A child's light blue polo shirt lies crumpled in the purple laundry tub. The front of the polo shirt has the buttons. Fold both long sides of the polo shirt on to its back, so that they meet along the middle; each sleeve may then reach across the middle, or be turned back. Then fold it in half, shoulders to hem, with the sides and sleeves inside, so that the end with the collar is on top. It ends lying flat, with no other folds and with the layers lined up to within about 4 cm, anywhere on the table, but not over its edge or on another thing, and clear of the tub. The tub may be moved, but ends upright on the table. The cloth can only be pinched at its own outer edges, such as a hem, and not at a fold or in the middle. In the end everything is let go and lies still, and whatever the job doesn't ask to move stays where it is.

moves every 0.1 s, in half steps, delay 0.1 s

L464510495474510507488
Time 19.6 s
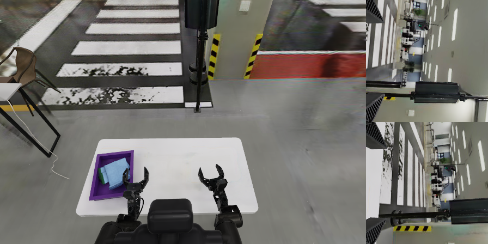C549 R540768398474503597597506525103e564766250 L431759390493477597599491505103e426768244

L429522489449518513488
L408506481446520519479e350444475
L412506482445520521484e350446507
L410506483445520522479
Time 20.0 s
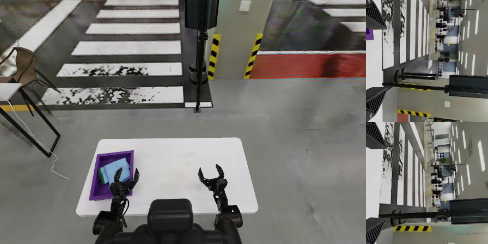C549 R540768398474503597597506525103e564766250 L416766387509519598600499491083e403760243

L407504485445520521485
L402500490445520521479
L398502493445520521485
L396504493445518521479
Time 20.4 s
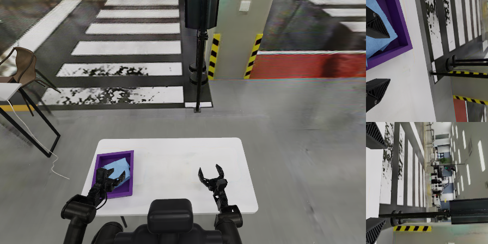C549 R540768398474503597597506525103e564766250 L401770383519556581597503475063e381749255

L398508491445518521485
L404514491444520518478
L405522487440518517485e438274592
L439514491465508512490e472350554
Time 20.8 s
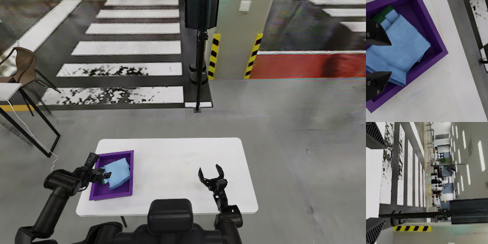C549 R540768398474503597597506525103e564766250 L383772381521586548591501458040e361722275

L464508495491498506500
L499510494
hold
hold
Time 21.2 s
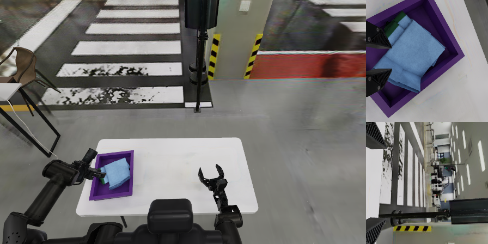C549 R540768398474503597597506525103e564766250 L377773381518590539590501457034e358703282

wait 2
L507526497480520498500
L513550494462540497500
L492566486453544504500
L499578482451544501500
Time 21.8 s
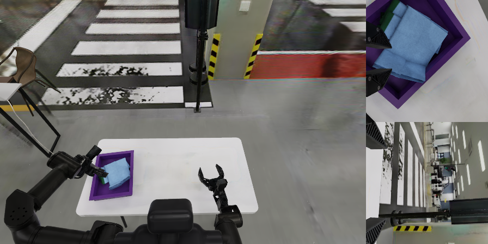C549 R540768398474503597597506525103e564766250 L380778381526594520580490441034e363685295

L504574489453544500500
L505568493454546498500
L507566495456546498500
L507568495457544500500
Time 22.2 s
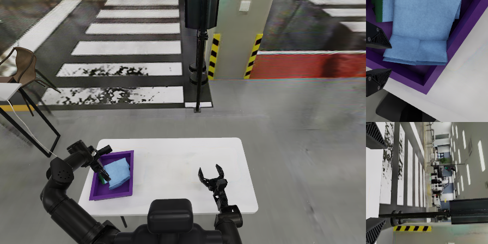C549 R540768398474503597597506525103e564766250 L382791379528593477555465425034e378684324

L503544496475524502500
L498520500494506501500
L496500501
hold
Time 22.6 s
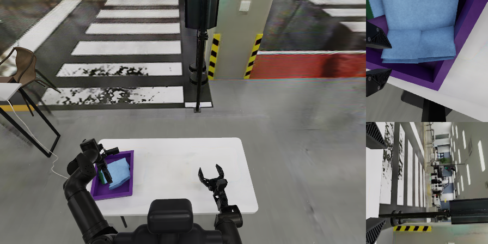C549 R540768398474503597597506525103e564766250 L383798379524588460544453423034e388696335

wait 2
L500506500
L500512500
L498514500
L500514500
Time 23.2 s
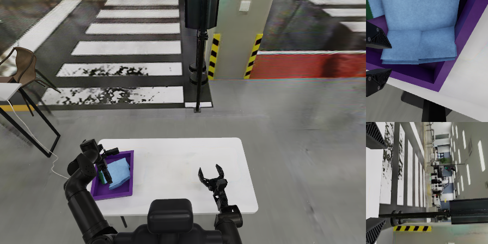C549 R540768398474503597597506525103e564766250 L383799378524588460544453423034e388697335

L502514500
L504512501
L504512503
L502514502
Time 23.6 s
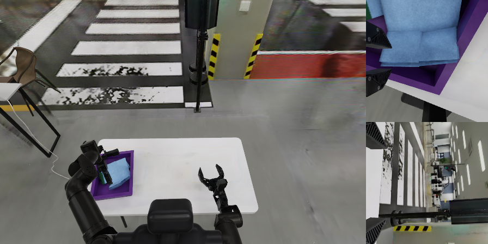C549 R540768398474503597597506525103e564766250 L382802378524588459544453423034e389699336

L502512500
L504512501
L504514501
L504512499
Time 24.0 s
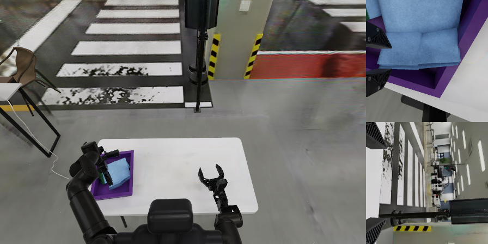C549 R540768398474503597597506525103e564766250 L382804378524588460544453423034e389701336

L504510499
L507510497
L507512495
L507512495
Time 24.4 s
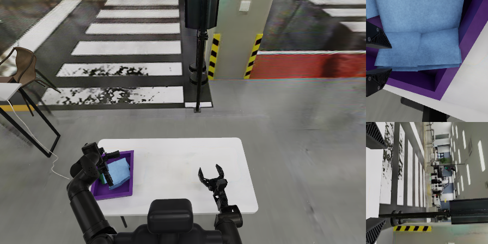C549 R540768398474503597597506525103e564766250 L383806377524588460544453423034e389702336

L505512495
L505512495
L505506493500500500488
L506500491500500500488
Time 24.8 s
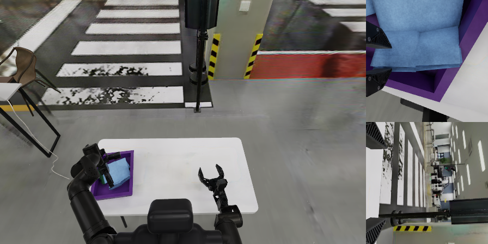C549 R540768398474503597597506525103e564766250 L384809376524588460543453423032e389703336

L505494493500498500480
L503494492500498500485
L503496494500500500480
L500498498500500500486
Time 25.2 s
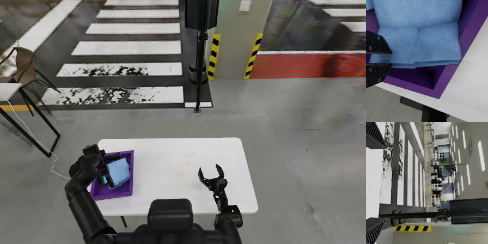C549 R540768398474503597597506525103e564766250 L385808375524588460543453423010e388701335

L500500500500500500493
hold
hold
hold
